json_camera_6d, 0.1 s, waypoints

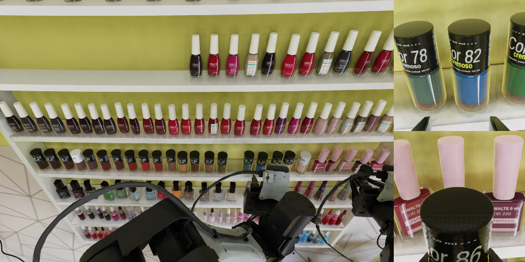R 415 127 570, 6 -48 87, 100 4 -4, 28. L 167 130 589, 7 -48 88, 100 7 -3, 33. Camera 505, -1 -77 -63
{"right": {"position": [0.415, 0.127, 0.570], "rotation": [0.013, -0.874, -0.486, 0.998, 0.040, -0.045], "gripper": 0.028}, "left": {"position": [0.167, 0.130, 0.589], "rotation": [0.048, -0.876, -0.480, 0.997, 0.074, -0.035], "gripper": 0.033}}

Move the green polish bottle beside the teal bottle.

{"right": {"position": [0.410, 0.122, 0.570], "rotation": [-0.017, -0.872, -0.489, 0.999, 0.000, -0.033], "gripper": 0.018}, "left": {"position": [0.215, 0.132, 0.585], "rotation": [0.006, -0.871, -0.491, 1.000, 0.019, -0.021], "gripper": 0.032}}
